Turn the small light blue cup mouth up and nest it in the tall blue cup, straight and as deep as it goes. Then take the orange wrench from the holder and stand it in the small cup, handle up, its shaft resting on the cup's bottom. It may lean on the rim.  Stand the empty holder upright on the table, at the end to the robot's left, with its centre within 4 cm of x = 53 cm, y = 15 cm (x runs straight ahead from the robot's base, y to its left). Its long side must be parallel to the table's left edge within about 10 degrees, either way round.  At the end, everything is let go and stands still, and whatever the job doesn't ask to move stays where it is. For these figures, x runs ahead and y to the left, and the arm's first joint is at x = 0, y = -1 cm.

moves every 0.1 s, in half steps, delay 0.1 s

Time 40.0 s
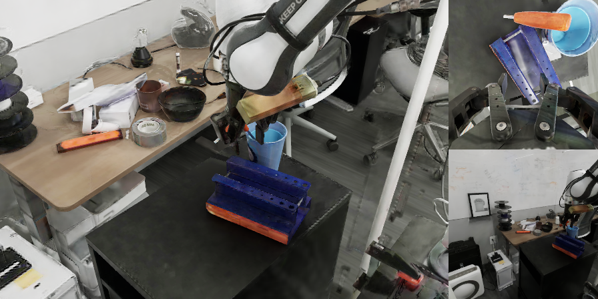C537 R511643435504600508580492559051e576507366

R514548463485418505500
R512562468487426506500
R507572481490450503500
R505580493495470502500
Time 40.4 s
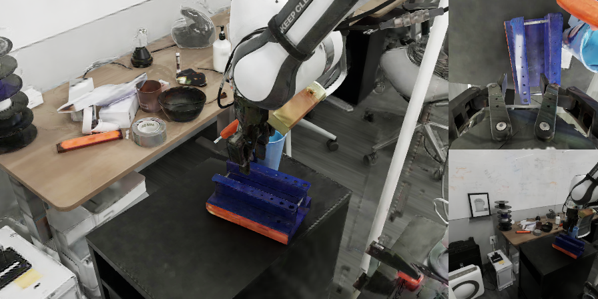C537 R513651429501600502554498584051e575508368

R499558502497486501500
R497536503497492501500
R496514505499494502500
R493500508499494502500
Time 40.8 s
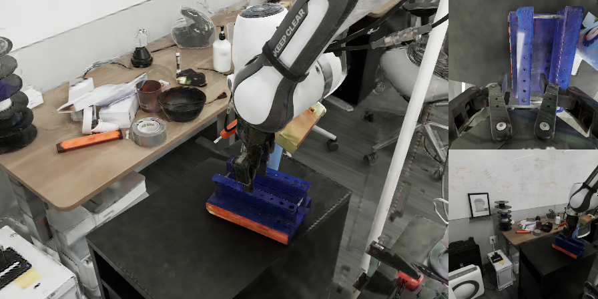C537 R514659428501600501550499586051e571510371

R493496508
R495496509
R495496509
R495496509
R495496509
R495496509
R495498507
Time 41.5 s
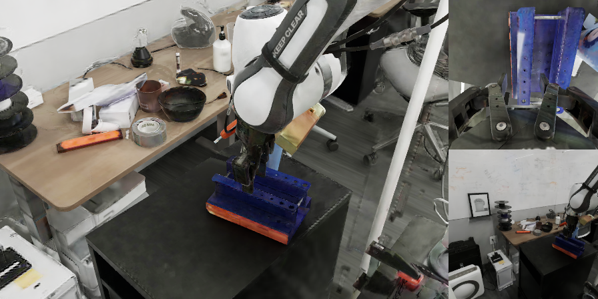C537 R513658429501600501549499587051e571510371

R496498505
hold
hold
hold
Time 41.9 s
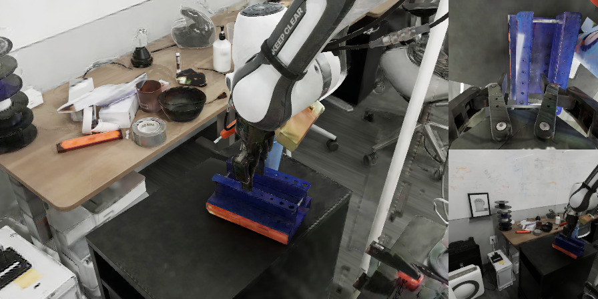C537 R513658430500600501548499588051e570510371

hold
R501522496498504499500
R505542493498506499500
R506560496
R503570497
R503566499
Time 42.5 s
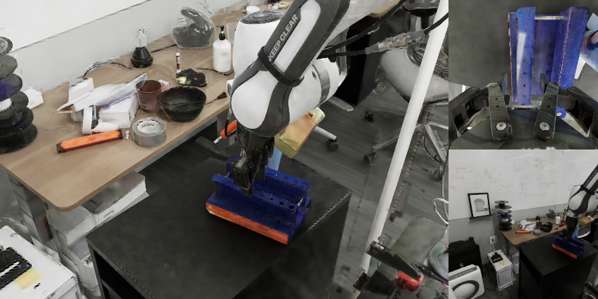C537 R513664429500600500550500587051e568512373

R500558500
R497538503
R496520505
R495508507501500503460
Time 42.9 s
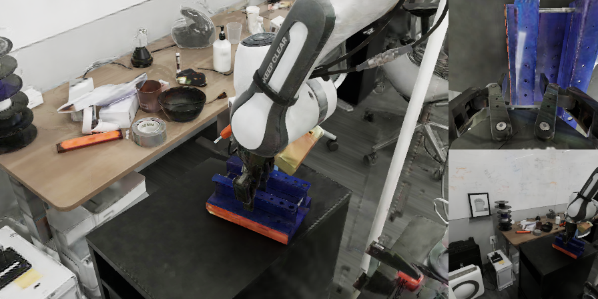C537 R514671428501600499551500586051e564515377

R496502505501500503460
R497500503501500503460
R499500504502500501460
R497500501502500501470
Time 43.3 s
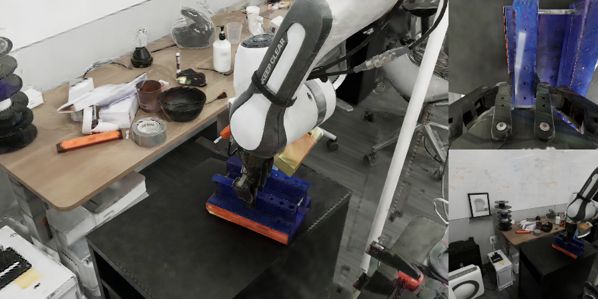C537 R514671429500600499551500586026e563516377

R497500501502500501474
R487480489502500501474
R477460476502500501474
R448434452
R423410432
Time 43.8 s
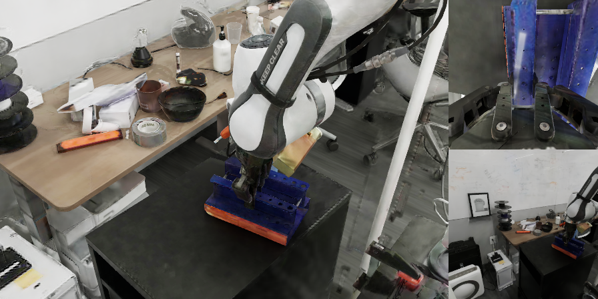C537 R512670427500600499550501587026e563515376

R393412417502508501490
R375426412503514499490
R366446413503522499490
R367464417503526497490
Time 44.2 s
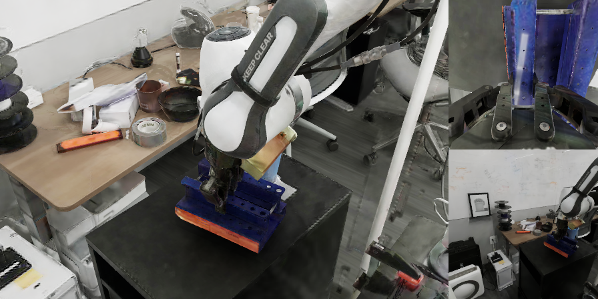C537 R494662413498600498554502584026e562514370

R366474424503530497490
R364482429504532495490
R380500444504528495490
R396514458504524495490
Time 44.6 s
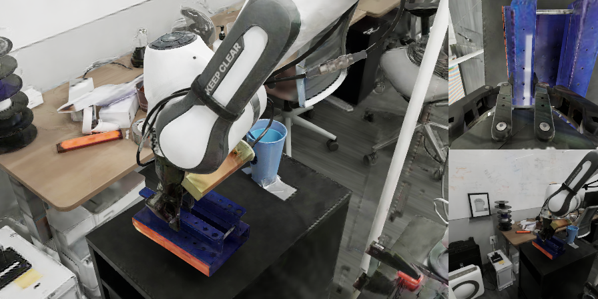C537 R474659400498600498565503576026e555516366

R434534482506518496490
R466548500507512494490
R487536512507508494490
R492516516508504497490
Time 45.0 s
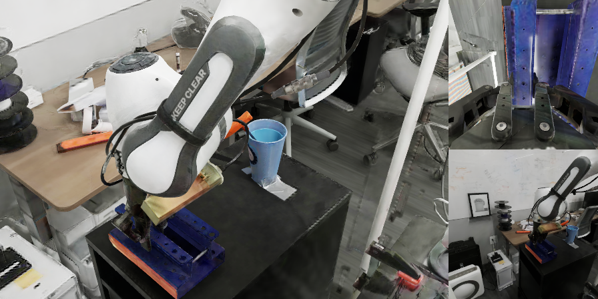C537 R467666395500600497569502572026e548521366

R490496515506504500490
R490484515508502501490
R492480516508502501490
R494480515508502501490
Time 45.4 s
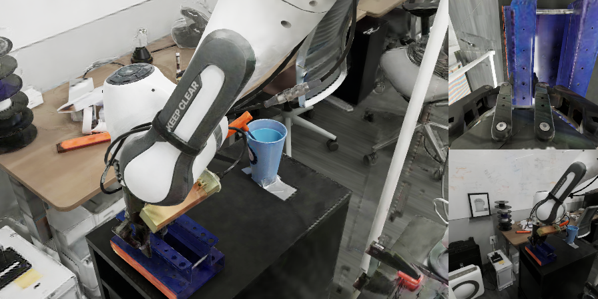C537 R466668396500600497569502572026e546523367

R495482513506502500490
R497482514506502500490
R497482514506502500490
R497482514506502500490
R497482514506502500490
R498482512506502500490
R498484510506502500490
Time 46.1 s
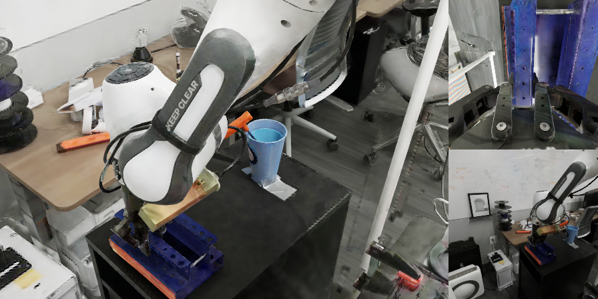C537 R466668397500600498569501572026e546523367

R500486506
R501486503
R502488501
R504488501
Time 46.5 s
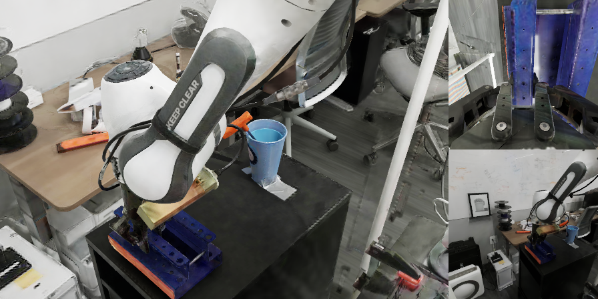C537 R465668397500600499570501572026e546523367

R504488501
R504488501
R504488501
R504488501
R502488501
R503488499
R503492497
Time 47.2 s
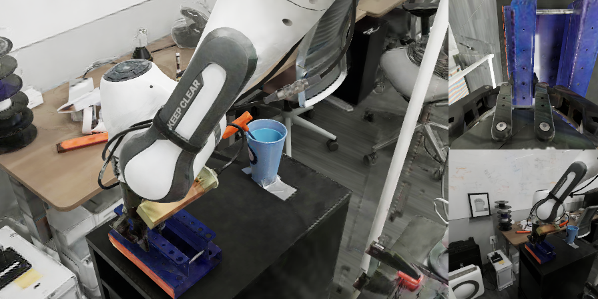C537 R465667398500600500570500571026e546523366

R506494496
R506496496
R508498497
R508498497
R508498497
R506498496
R506498496
R506498496
R508498497
R508498497
R508508497
R508518497
R506528496
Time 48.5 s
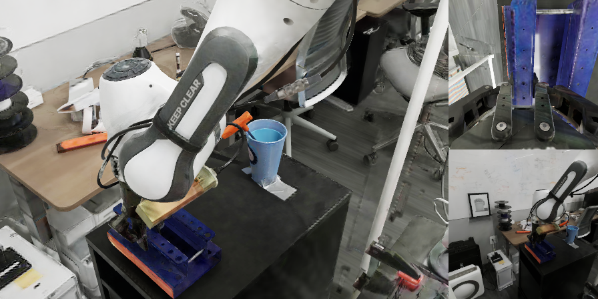C537 R465667398500600500570500571026e546523366

R503538497
R500534500
R497530501
R496522500500500500530
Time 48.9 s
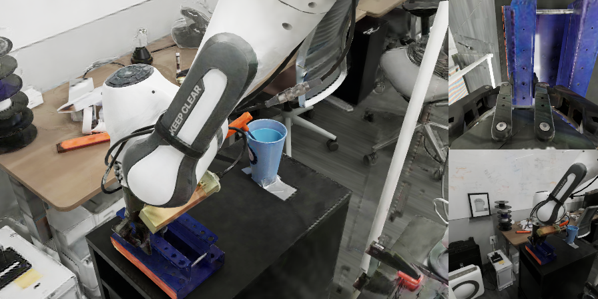C537 R466669397501600500570500571026e545523366

R493516502502500501530
R493514502501500503530
R496514500500502500522
R498490499500502500513
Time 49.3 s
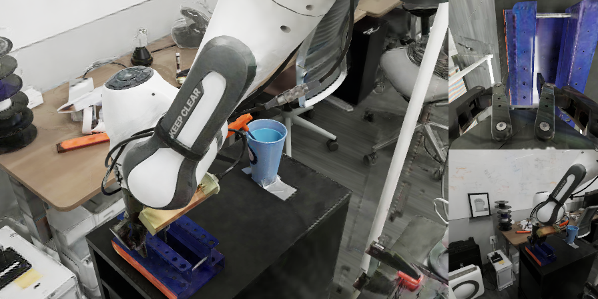C537 R466669398500600501570500571051e545523366

R501462498500500500505
R501420498
R508388497
R513388494
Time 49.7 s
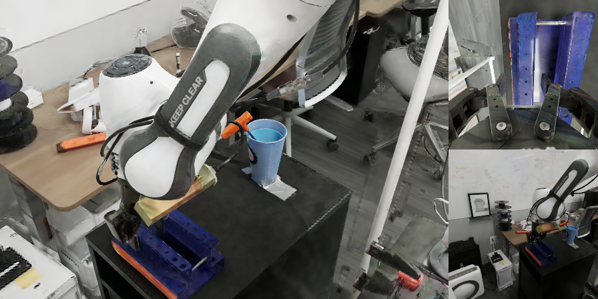C537 R464660398498600502570500571056e549520365

R518400492
R519444490
R521484491498500495500
R519512490496500494500
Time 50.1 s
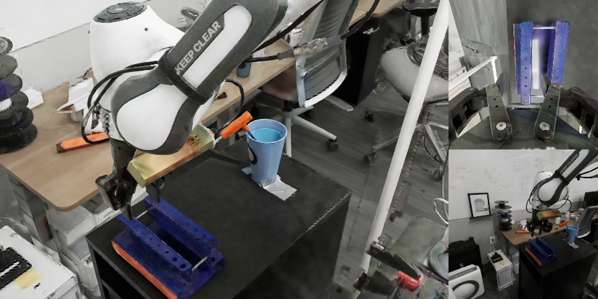C537 R463645398497600502570501571056e557514362

R518524492497500492500
R515526493496500494500
R511522493498500495500
R510522495
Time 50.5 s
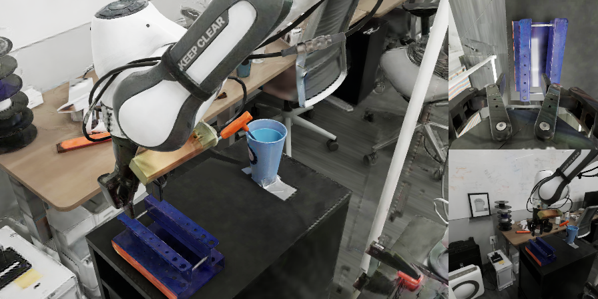C537 R465645398498600501570500571056e558514362

R508522495
R508522495
R508522495
R508522495
R508522495
R507520494
R503516497
R499510497
R498506499
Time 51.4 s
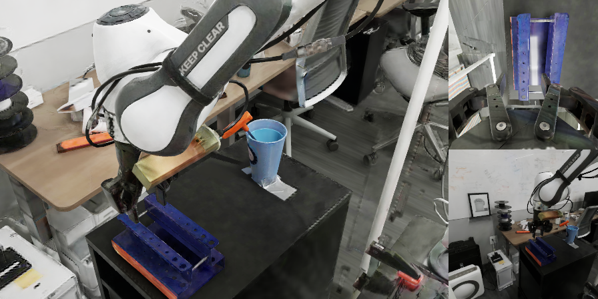C537 R466647397500600501570500571056e557514362

R496504500
R496504500
R496504500
R496504500
R496504500
R496504500
R496504500
R496502500
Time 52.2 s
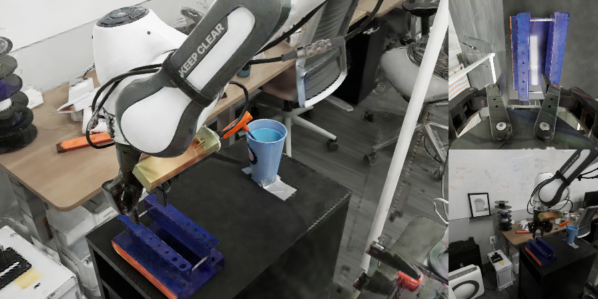C537 R466648397500600501570499571056e557514362

R496500500
R496498500
R496498500
R496498500
R496498500
hold
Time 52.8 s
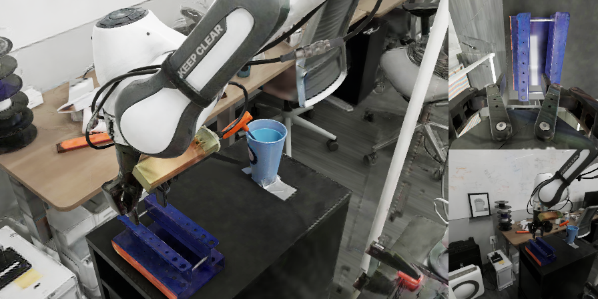C537 R466648398500600501570499571056e557514362

hold
hold
hold
hold
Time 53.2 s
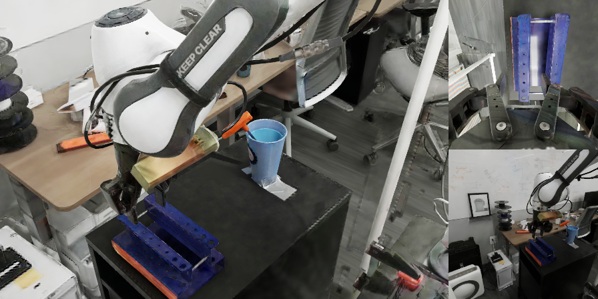C537 R466648398500600501570500571056e557514362

hold
hold
hold
hold
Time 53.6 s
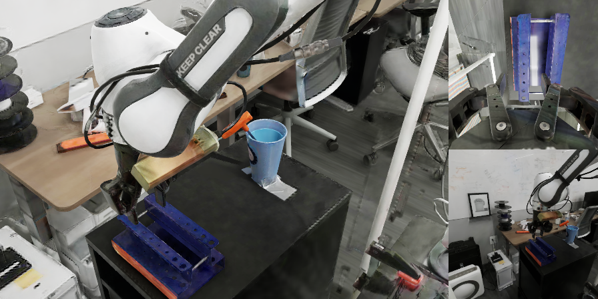C537 R466648398500600501570499571056e556514362

done
